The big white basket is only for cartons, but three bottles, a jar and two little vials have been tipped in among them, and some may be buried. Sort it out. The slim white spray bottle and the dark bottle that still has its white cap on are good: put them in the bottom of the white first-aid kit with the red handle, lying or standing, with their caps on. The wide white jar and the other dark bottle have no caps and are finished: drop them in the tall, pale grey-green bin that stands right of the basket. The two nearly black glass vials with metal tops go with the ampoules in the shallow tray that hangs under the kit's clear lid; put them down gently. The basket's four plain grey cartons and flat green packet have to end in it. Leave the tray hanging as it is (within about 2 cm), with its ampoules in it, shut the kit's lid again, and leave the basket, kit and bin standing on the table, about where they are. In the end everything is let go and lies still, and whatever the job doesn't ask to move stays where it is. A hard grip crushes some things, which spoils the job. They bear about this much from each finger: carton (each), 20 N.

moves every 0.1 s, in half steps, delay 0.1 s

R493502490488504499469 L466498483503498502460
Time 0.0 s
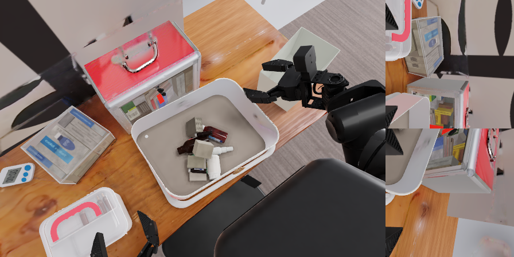C570 R544656352434557549560500580108e615645250 L449658249456525586588497547108e518609128

R486506478478508499469 L431496465504496505460
R480492483484504501473 L402498452504496508460e424506472
R484492488489502502486 L388496447504496508460e406504467
R489494495492502501500 L385500444503498510462
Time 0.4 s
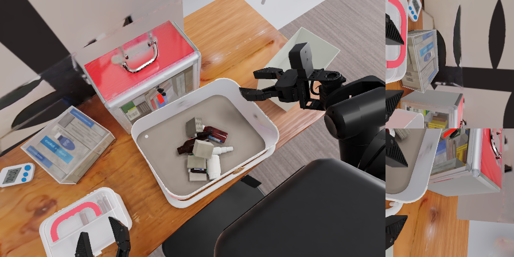C570 R542658348437564543564512576077e612647256 L429657238452519586587497549056e508611125

R491496496494502501500 L383496443503496510472
R492496494496502499500 L393496447504494508485e444514496
R491500491493502500500e539484521 L408494456504496508495e448514497
R495500489490504497500e567468553 L450500477
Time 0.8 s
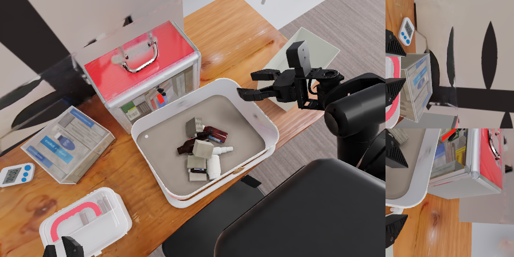C570 R539658346436565541564515576077e613647261 L409656229449515585586499551035e498613124

R504498491486508495500e574460568 L483500493
R502494484484508496500e563462570
R498490479481510499500e545470567
R494488471474512499500e543468568
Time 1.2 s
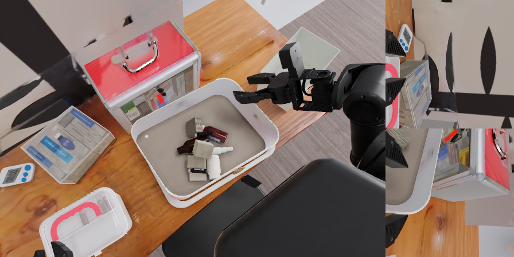C570 R538660344438568539566518573077e620643267 L408656229449514585586500552035e496614124

R490492466470514498500e559452565
R484498457465514497500e571438566
R485512449460514494500e564438558
R468526425451518487500
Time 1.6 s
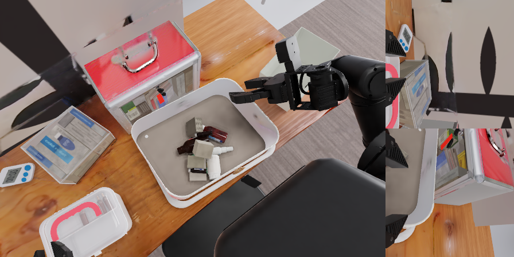C570 R533659336444578528575533558077e627635280 L408656229449514585586500552035e496614124

R446524404443524486500
R433522388441526487500
R429516387441528487500e459502564
R439510410453522491500e462500556
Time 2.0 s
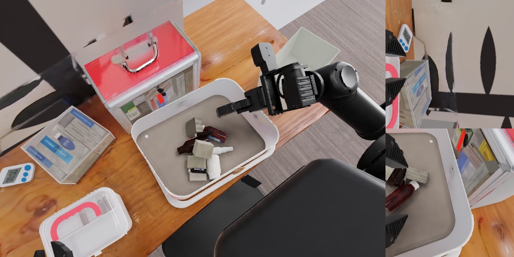C570 R522663317454589505586543526077e626632289 L408656229449514585586500552035e496614124

R461508438468516489500
R466506448471516489500
R463502446470516491500e468488551 Le492496497
R468506452467518484500e467460580 Le491494496
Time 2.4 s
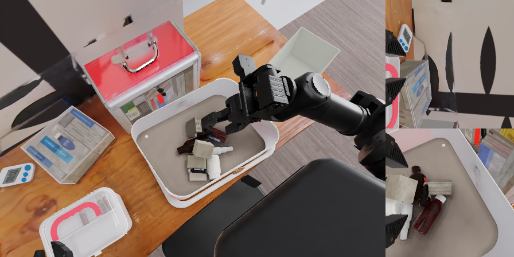C570 R514665304462592487593538500077e617632300 L408656229449514585586500551035e496614124

R471508455464518479500
R485504479481510486500
R494498498e490484525
Re499486514
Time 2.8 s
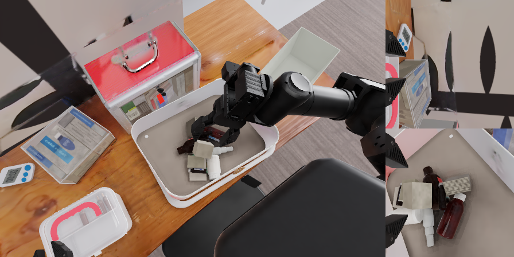C570 R511665300468592477595530489077e612628309 L408656229449514585586500551035e495613124

hold
hold
hold
R492534494
R485568487
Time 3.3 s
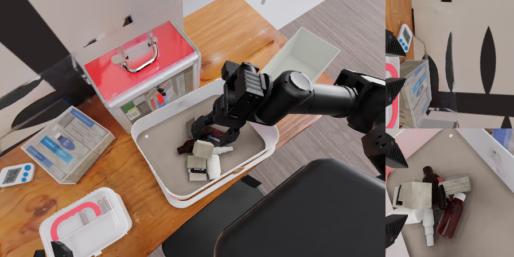C570 R510669300468592478595531490077e612627310 L408656229449514585586500552035e495613123

R488578482e498500503
R492568484e497492510
R498546496
R498532496
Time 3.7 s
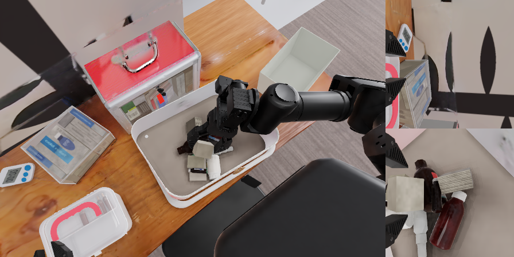C570 R508681297469592477595530489077e612627309 L408656229449514585586500552035e495613123

R496514499
R498506499e497492510
Re499490512
R503500502
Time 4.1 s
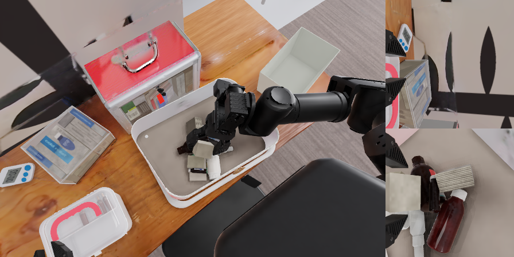C570 R508682297469592477595530489077e612627310 L408656229449514585586500552035e495613124

hold
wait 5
R500500500500498500495 L492516511
R500500500500498500495 L485532521
R499500502500500500491 L485534524
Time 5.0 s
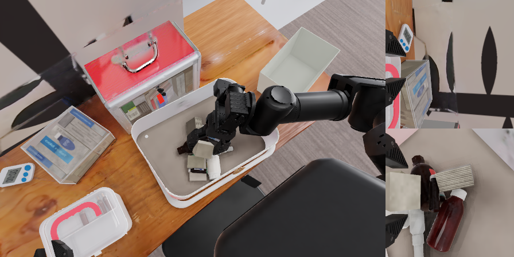C570 R508682297469592477595530490073e612626311 L407659231449514585586500552035e494616125

R500502500500500500491e498482516 L488532521
R500502500500500500491e498478520 L493524513
R503500502501498498491 L497518508
R500498500500500500491 L498510503502500501466
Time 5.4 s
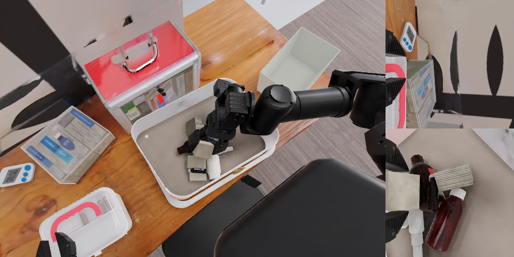C570 R508682297469592477595530490061e612624313 L405664233449513585586500552030e491621127

R498498499500500500491 L499508502500500500466
R500500500500500500491 L503508500498500499476
R500500500500500500491e499486512 L501506498498498499486
R502486501500500500491e501482516 L501506498498498499486
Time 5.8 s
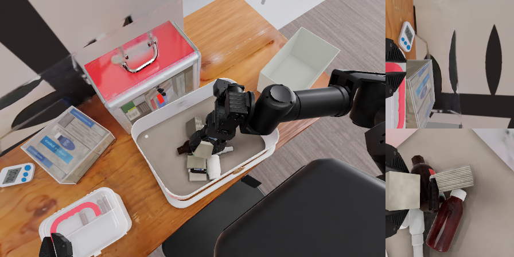C570 R508682297469592477595530490055e612623314 L405664234449513585586500552015e491622128

R503472502500500500495 L501508498498500499486
R495446504496506502495 L501506498
R489426505493510503495 L501506498
R438442497475528504506 L501506498
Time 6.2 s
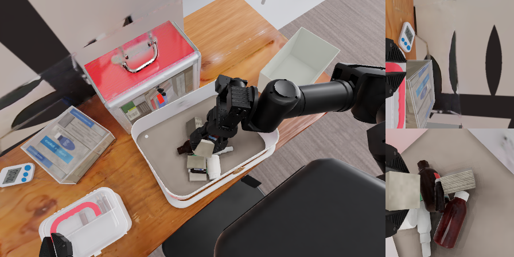C570 R506671297467591474594529481055e606624315 L405664234449513585586500552015e491622128

R391468488457544506500e416542501 L501506498
R372490482450542498500e386550494 L501506498
R372502487453538491500 L501506498
R383534485453534491500 L501506498
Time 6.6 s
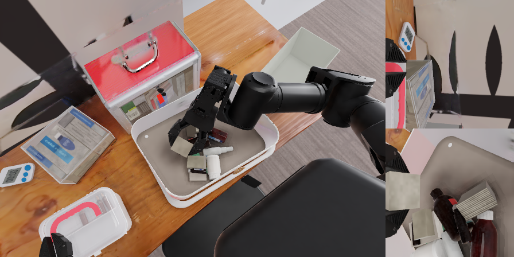C570 R484670294459581457585516449055e593630313 L405664234449513585586500552015e491622128

R400562485454532492500 L501506498
R445574495470522493500 L501506498
R481570496488510496500e480534456 L501506498
R497560500e494528461 L501506498
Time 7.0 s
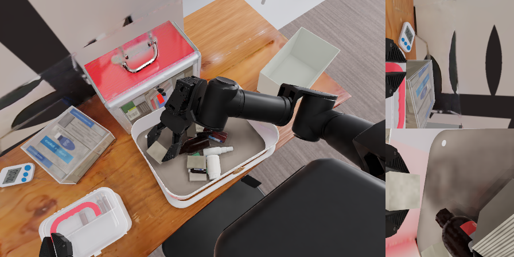C570 R471682293454572448576501435055e579638306 L405664234449513585586500552015e491622128

R500550493 L501506498
R500536500 L501506498
R499526502 L501506498
R498512499500500500514 L501506498
